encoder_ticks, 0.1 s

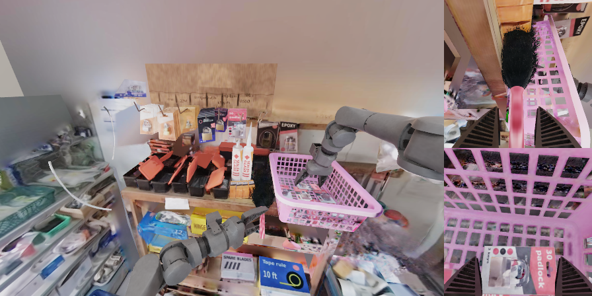R joints 20 -41 -90 -41 100 -68 -11, 584 -411 21, 38 -3 -93, -8 -100 0, 108. L joints 80 2 5 -103 -92 54 4, 360 -133 28, 52 -85 -2, -1 -3 100, 52. Base. Camera -113 24 493, 93 0 -37, 1 -100 1
2281,1577,1020,1586,3188,1278,1928,108,2958,2066,2103,881,997,2659,2094,52,0,0,2048

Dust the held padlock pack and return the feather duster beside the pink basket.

2281,1574,1017,1581,3195,1278,1923,93,2958,2066,2103,881,997,2659,2094,36,0,0,2048
